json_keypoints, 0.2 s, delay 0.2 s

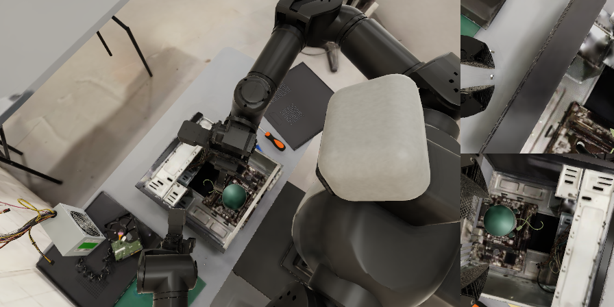R 314 29 254, 8 2 -100, 24 -97 0, 92. L 329 270 26, 12 -21 -97, -87 -50 0, 23. Camera 179 203 985, 20 -29 -93, -82 -57 0
{"right": {"points": [303.7, 26.3, 373.1, 300.2, 83.2, 253.6, 327.5, -25.4, 253.6]}, "left": {"points": [314.0, 295.1, 141.9, 310.0, 259.1, 25.5, 347.4, 280.4, 25.6]}}

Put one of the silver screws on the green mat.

{"right": {"points": [303.6, 26.3, 373.1, 300.2, 83.4, 253.6, 327.5, -25.6, 253.6]}, "left": {"points": [314.3, 295.0, 134.8, 310.5, 259.1, 18.4, 347.1, 279.9, 18.4]}}
